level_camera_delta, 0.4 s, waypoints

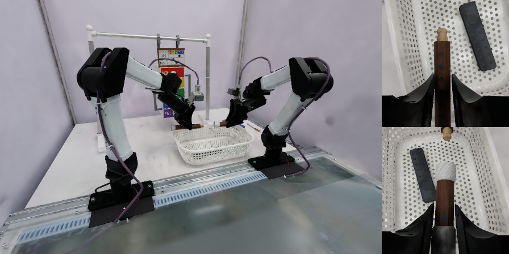R 174 324 782, -90 39 -17, -17 2 98, 26. L -2 322 752, 71 67 21, 17 12 -98, 20. Camera 456, 0 40 91, 100 0 0

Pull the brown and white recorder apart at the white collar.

R382477480510501480474 L348492474493448499480
